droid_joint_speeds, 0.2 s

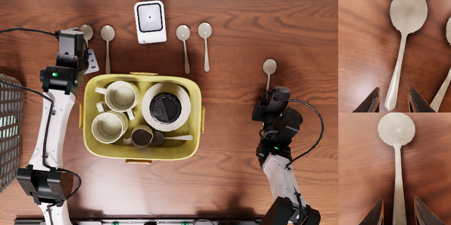R joints -20 118 52 21 -11 -10, 449 -384 14, 71 -6 -71, -9 -100 0, 28. L joints -7 145 129 -57 -5 -19, 561 200 58, 29 7 -95, 23 -97 0, 26. Camera 458 -52 1018, -7 -1 -100, 1 -100 1

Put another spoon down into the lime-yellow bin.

[0.00, 0.00, 0.00, 0.00, 0.00, 0.00, 0.70, 0.00, 0.00, -0.01, 0.01, 0.00, 0.00, 0.70]
